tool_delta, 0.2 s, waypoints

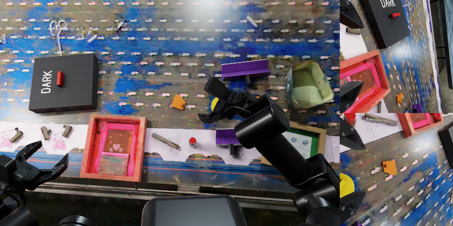R 63 901 300, -47 83 30, 51 -2 86, 88. L -454 811 133, 31 59 74, 92 3 -40, 103. Camera 1015, -8 95 29, 100 8 0

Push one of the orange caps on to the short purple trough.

R548500544506495491501
